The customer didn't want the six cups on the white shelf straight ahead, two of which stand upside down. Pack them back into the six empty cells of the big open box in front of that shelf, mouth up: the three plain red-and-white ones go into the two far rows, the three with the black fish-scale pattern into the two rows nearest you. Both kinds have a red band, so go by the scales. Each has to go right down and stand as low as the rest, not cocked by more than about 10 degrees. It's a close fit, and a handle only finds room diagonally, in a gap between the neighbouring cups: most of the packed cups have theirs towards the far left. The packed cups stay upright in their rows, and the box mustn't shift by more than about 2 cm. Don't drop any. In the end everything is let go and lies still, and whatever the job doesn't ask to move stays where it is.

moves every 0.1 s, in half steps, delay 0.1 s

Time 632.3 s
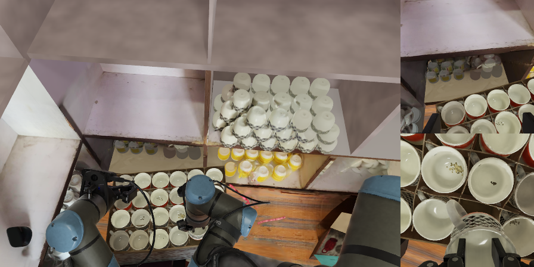C559 R497760310499600494595503530031 L436719339513571569598500482088

R500500500500500500528
R500500500500500502528
R502502500500500500528
R500500500500500500528
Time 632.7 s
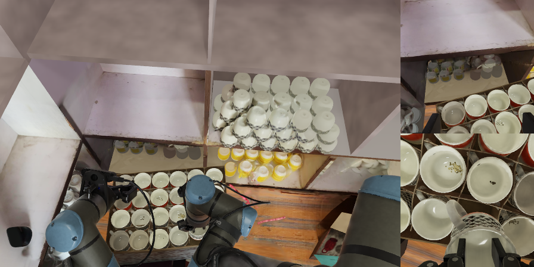C559 R497760311499600494595503530031 L436719339513571569598500482088

R500500500500500500528
R500502500500500500528
R500500500500500500528
R500500500500500500528
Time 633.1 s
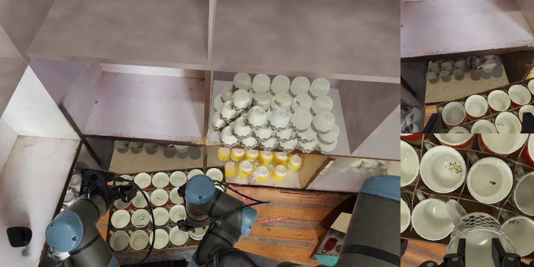C559 R497760311499600494595503530031 L435719340513571569598500482088

R500500500500500500528
R500500500500500500528
R500500500500500500528
R500500500500500500528
R500500500500500500528
R500502500500500500528
R500504500500500500528
R502514498500500500528
R502522498500500500528
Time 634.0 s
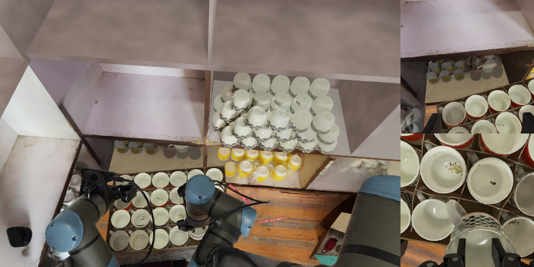C559 R497761311499600494595503530031 L435719340513571569598500482088

R502532496500500500528
R500536496500500500528
R502540496498500498528
R500540496498500498528
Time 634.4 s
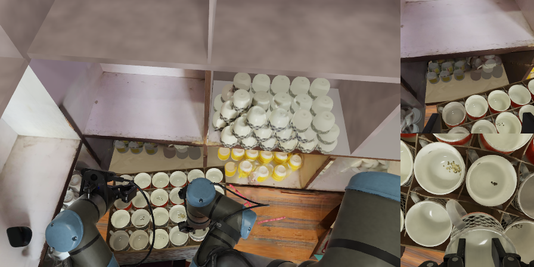C559 R497767310499600494595503530032 L435719340513571569598500482088

R500544496500500500528
R498548496500500500528
R501550494500500500528
R498548496500500500528
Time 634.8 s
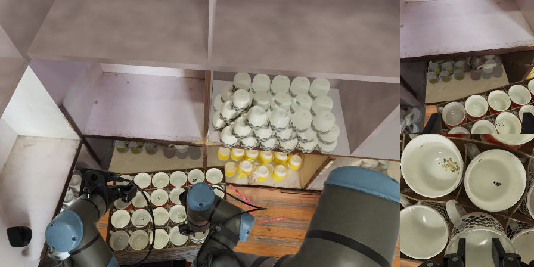C559 R497775310499600494595503530032 L435719340513571569598500482088

R498538496500500500528
R498530496500500500528
R500516498500500500528
R498510498500500500528
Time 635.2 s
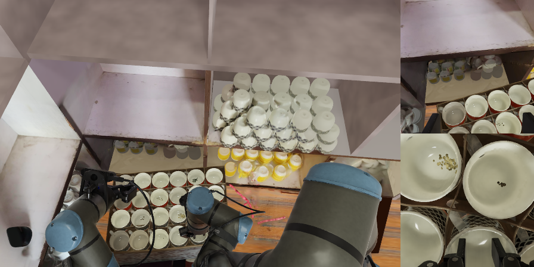C559 R497781309499600494595503530032 L435719340513571569598500482088

R500504498500500500483
R500504498500500500483
R500500500500500500483
hold
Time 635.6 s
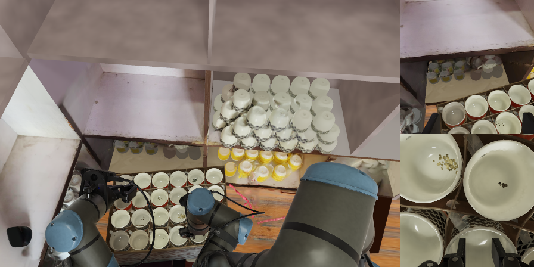C559 R497781309498600494595503530026 L435719340513571569598500482088

R500500498500500498489
hold
hold
hold
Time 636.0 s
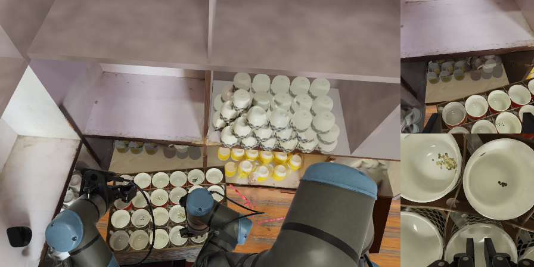C559 R497781309499600494595502530015 L435719340513571569598500482088

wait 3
R500496500
R500492500
R502472502
R502454504
R513434506
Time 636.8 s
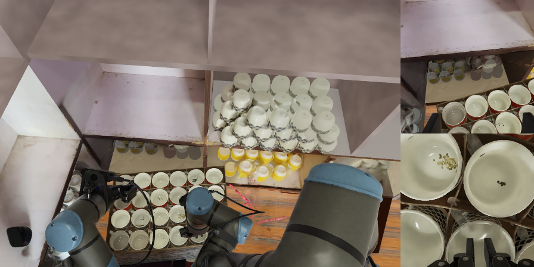C559 R497777309499600494595502530015 L435719340513571569598500482088

R525426509
R555416512
R575412515
R599412518500500500540
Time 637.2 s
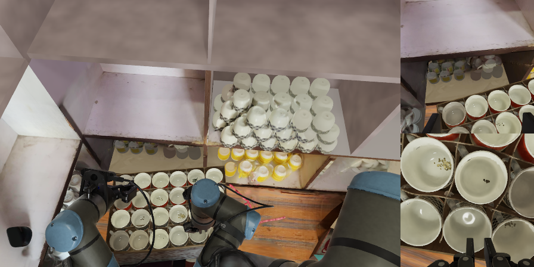C559 R505762311499600494595502530015 L435719340513571569598500482088

R609416519500500500540
R618420520500500500540
R623422518500500500540
R625426519500500500540
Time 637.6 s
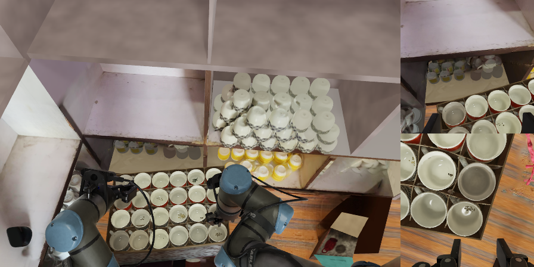C559 R525747314499600494595503530056 L435719340513571569598500482088

R627430519500502500531
R627432519500502500519
R627434519500500500505
R627434519
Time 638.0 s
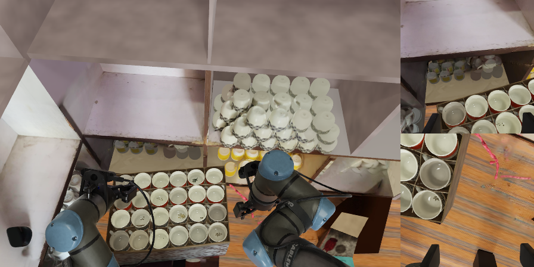C559 R548734317499600494595503530087 L435719340513571569598500482088

R627434519
R629436519
R629436519
R625442519
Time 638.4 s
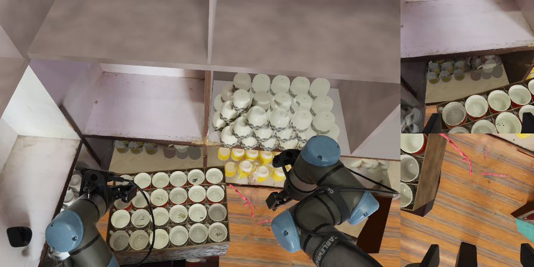C559 R571723321499600494595503530087 L435719340513571569598500482088

R617444518
R597456513
R579462511
R550478506
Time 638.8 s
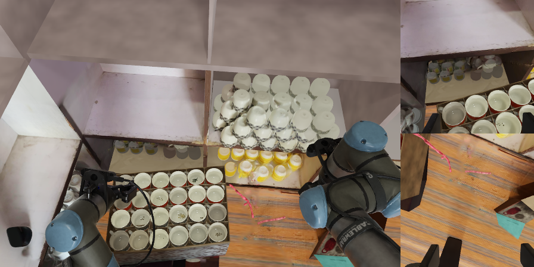C559 R589714323499600494595503530087 L435719340513571569598500482088

R530486505
R512498501
R506500501
hold
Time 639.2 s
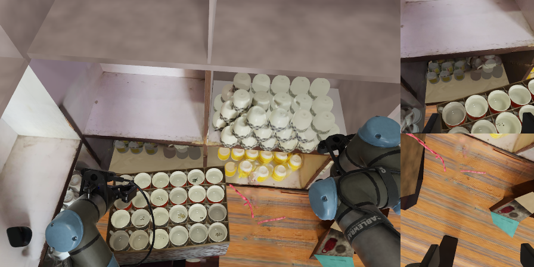C559 R592712324499600494595503530087 L435719340513571569598500482088

hold
hold
hold
hold
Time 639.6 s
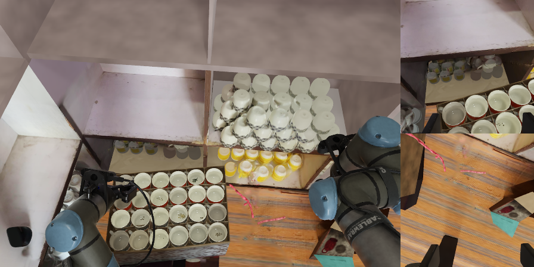C559 R592712324499600494595503530087 L435719340513571569598500482088

hold
hold
hold
hold
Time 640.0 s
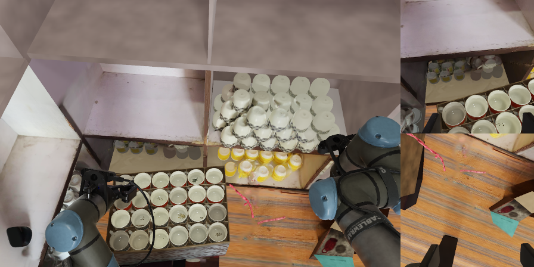C559 R592712324499600494595503530087 L435719340513571569598500482088

hold
hold
hold
hold
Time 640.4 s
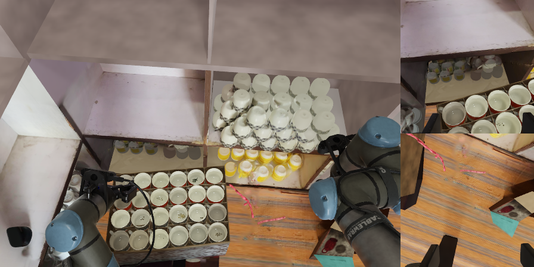C559 R592712324499600494595503530087 L435719340513571569598500482088

done
